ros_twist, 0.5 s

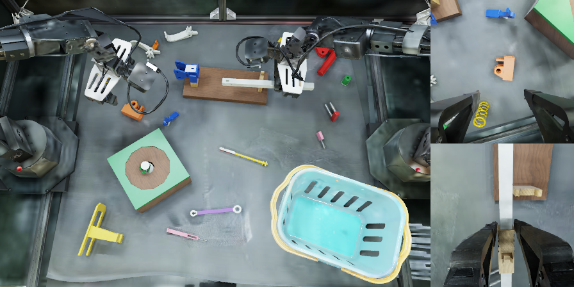R 169 -140 94, 1 22 -97, 100 -6 0, 18. L 141 246 109, -1 -3 -100, -94 35 0, 61. Camera -248 -5 862, 32 2 -95, 2 -100 -2

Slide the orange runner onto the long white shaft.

right_twist: {linear: {x: 0.000, y: -0.001, z: 0.000}, angular: {x: -0.01, y: -0.01, z: 0.00}}
right_gripper: {position: 0.000}
left_twist: {linear: {x: -0.005, y: -0.003, z: -0.040}, angular: {x: 0.01, y: 0.01, z: -0.05}}
left_gripper: {position: 0.062}
